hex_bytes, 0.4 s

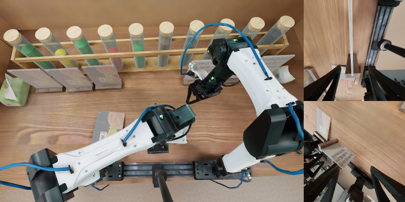R 167 611 203, -39 86 -33, 78 50 38, 71. L 17 620 54, -1 100 -5, 6 -5 -100, 60. Camera 786, 0 95 31, 100 0 0

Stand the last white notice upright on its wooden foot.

80B7FD7FC7EF80D80B3A97FF8017FB80A7F97F759E
